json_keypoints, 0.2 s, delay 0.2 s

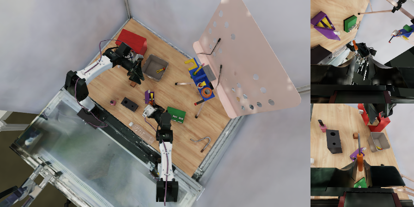R 275 -17 173, 30 89 -35, 91 -16 38, 18. L 350 122 224, 11 -93 -35, 45 -27 85, 42. Camera 170 -107 1087, 13 8 -99, 60 -80 1
{"right": {"points": [238.4, -123.7, 214.6, 257.7, -14.3, 165.4, 292.1, -20.4, 179.8]}, "left": {"points": [336.4, 233.4, 265.6, 363.7, 113.5, 250.1, 336.1, 130.0, 197.3]}}

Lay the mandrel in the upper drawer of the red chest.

{"right": {"points": [282.5, -106.4, 215.7, 288.5, 12.3, 196.5, 303.7, 12.0, 209.4]}, "left": {"points": [336.1, 232.8, 269.7, 360.5, 111.6, 259.6, 331.7, 126.3, 206.3]}}
